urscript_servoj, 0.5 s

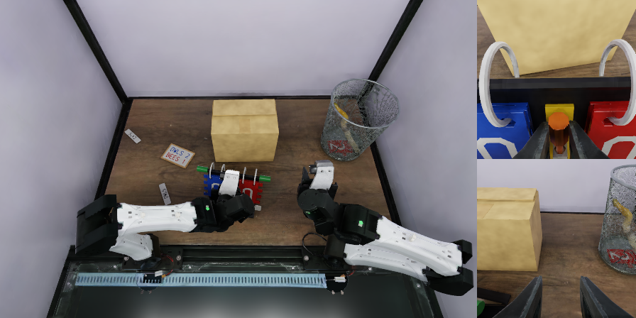R joints 68 36 41 -40 62 32, 201 -202 272, 96 2 -28, 2 -100 1, 28. L joints -76 81 47 -20 -50 -47, 212 36 154, 84 -15 -51, -18 -98 1, 13. Camera -172 3 959, 52 1 -86, 0 -100 -1
servoj([1.1846, 0.6299, 0.7106, -0.6970, 1.0745, 0.5535]) # right
rq_move(179) # right
servoj([-1.3236, 1.4065, 0.8163, -0.3545, -0.8699, -0.8248]) # left
rq_move(219) # left

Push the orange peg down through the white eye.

servoj([1.1846, 0.6299, 0.7106, -0.6970, 1.0759, 0.5536]) # right
servoj([-1.3388, 1.4205, 0.7959, -0.3406, -0.8785, -0.8335]) # left
rq_move(255) # left
